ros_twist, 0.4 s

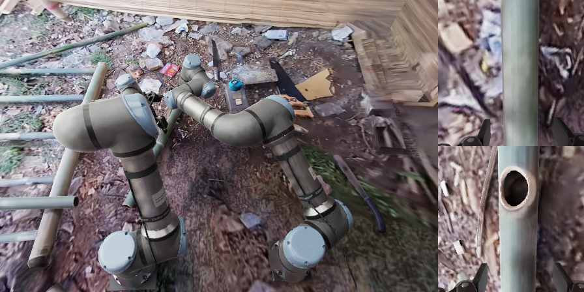R 778 159 58, 10 29 -95, -30 -90 -31, 71. L 596 248 59, -10 -30 -95, -30 -90 31, 69. Camera -196 -3 1070, 57 -3 -82, -3 -100 1

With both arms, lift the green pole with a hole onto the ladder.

right_twist: {linear: {x: 0.004, y: 0.012, z: -0.045}, angular: {x: 0.00, y: 0.00, z: 0.00}}
right_gripper: {position: 0.070}
left_twist: {linear: {x: -0.005, y: -0.014, z: -0.047}, angular: {x: 0.00, y: 0.00, z: 0.00}}
left_gripper: {position: 0.070}
